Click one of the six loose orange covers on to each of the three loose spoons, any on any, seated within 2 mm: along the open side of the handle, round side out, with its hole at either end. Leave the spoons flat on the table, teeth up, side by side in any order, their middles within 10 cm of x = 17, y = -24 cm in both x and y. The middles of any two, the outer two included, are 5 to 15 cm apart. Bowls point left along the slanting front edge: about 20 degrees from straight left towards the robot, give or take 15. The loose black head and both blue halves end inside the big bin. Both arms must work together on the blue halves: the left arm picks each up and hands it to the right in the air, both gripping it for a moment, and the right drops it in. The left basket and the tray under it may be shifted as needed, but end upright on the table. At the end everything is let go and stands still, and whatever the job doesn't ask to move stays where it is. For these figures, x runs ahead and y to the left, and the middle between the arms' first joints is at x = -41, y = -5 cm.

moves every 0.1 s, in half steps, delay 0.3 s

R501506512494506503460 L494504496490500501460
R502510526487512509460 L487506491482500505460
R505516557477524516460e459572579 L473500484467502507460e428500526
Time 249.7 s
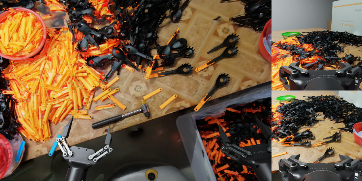C580 R569645255486557581599502516103e645602133 L469644258516525595599501483104e452624094

R508524579466534521460e440586619 L464508477451502510460e318476565
R508520597464538519460 L458498476447502514467
R508524599462544519472 L460504471443506515480
R508526601464548519488e419530660 L449526456424506520492e220260738
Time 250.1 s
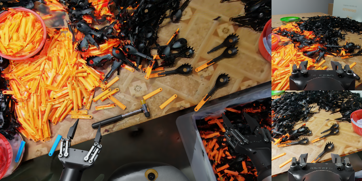C580 R569648259489566575599510505063e640611140 L466648254516542589598499483063e447624096

R508530599465550515500e503428681 L432534446410506525500e271218766
R516532598465552509500 L411536436399504532500e329190769
R534528601466554501500 L378540426399492536500e388204738
R525516562480532498500e503396605 L343528435416484541500e433226675
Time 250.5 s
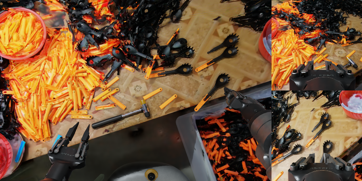C580 R568655280499585552591523465023e621623174 L463649251518568571598495480031e399605123

R524498530496512496500 L320516445429480538500e458240615
R513516539486526499500 L277520433424478542500e486176599
R507514537486524499500e471452560 L292516441435478535500e498200574
R513514559484534497500e445436578 L267524429427478536500e536138593
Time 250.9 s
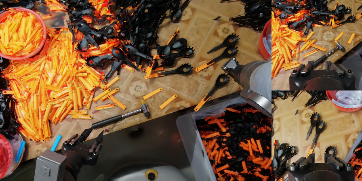C580 R571659294508593535576517438023e624600204 L472653247522586547594493467030e384583156

R518532574478542496500 L226544415435486537500e538154553
R517536590480542494500 L183562408445494540500e535178513
R522548572486528497500 L162578410455492540500e529216488
R523552560494514498500e412474541 L160594410463492537500e528256478
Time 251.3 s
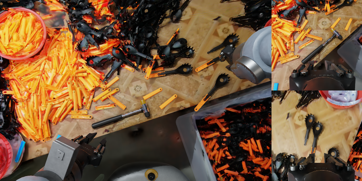C580 R571663303514597521562508422023e615591215 L474658242521593530591493459030e383568171

R523542540496508498500e442476527 L182590420469488532500e532290483
R518524528 L207580432476484528500e533326487
R511510513 L249556447484484525500e526370480
R508502503 L316528467491486517500e518416479
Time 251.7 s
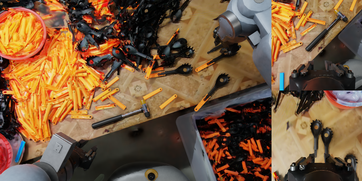C580 R572673318517598511550501413023e595587227 L463666235516597517588494453030e385549177

R504498502 L405506488497490510500e507460487
R504498502 L476498504
hold
hold
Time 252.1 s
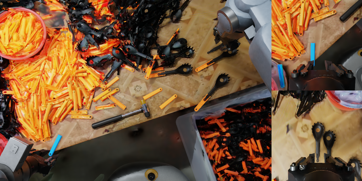C580 R573675320518598510548500412023e589586229 L430675227505599509591499459030e388531176

hold
R502502504504500494500 L496504504500504500500
R502506504507500489500 L490510505
R498510502507498487500 L488526505500502500500e517492538
R496512502507498487500 L492536505e520498550
R500526504505498490500 L492534499
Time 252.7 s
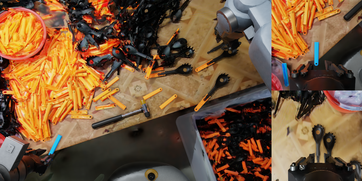C580 R574675321521597512548501412023e589586229 L428676228504599509591500459030e389530177

R503538506502498494500e478502502 L496528500
R514538501e482500503 L498520502
R518524503 L498514502
R510516503 L498510504e510498519
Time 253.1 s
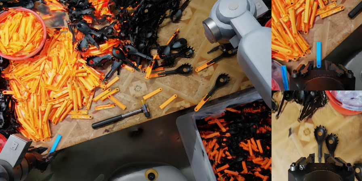C580 R574678322528594517549501413023e587587229 L427682229504599509591500458030e391530183

R504514500 L498510504e510496519
R504514498 L496506500500502500470
R504512498 L498502498500502500470
R502508496500502500477 L498502498500500500481
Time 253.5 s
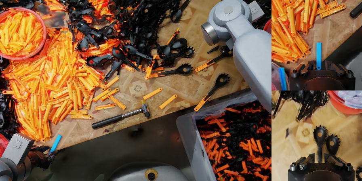C580 R576683323530594517549501413023e585587229 L427684229504599509591500458030e392531186

R500504496500500500477 L500500500500500500488
R500504498500500500487 L500500500500500500488
R502504498500500498489 L500500500500500500488
R502504498500500498489
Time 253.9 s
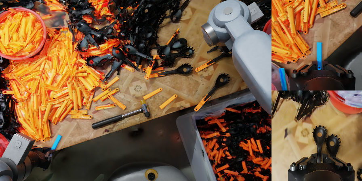C580 R577684323530594517549501413013e584588229 L427685229504599509590500457012e393531187

R498504498498500500489
R498504496
R500504496
R500504496
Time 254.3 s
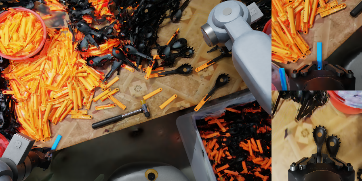C580 R577684323530594517549500413012e584588229 L427685229504599509590500457012e393531187

R500504496
R500504496
R500504496
R498502498
R498502498
hold
R500490498 L502498498
R500478496 L504494498
R507448489 L512486495
R512422479 L517478493
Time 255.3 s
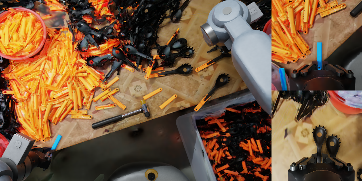C580 R577684323530594517549500413012e584588229 L427685229504599510590500457012e393531187

R524424450 L521468492
R530438424 L519460492
R540466399 L526454496500502498490
R539486389e622476434 L532452503500504498490e522456502
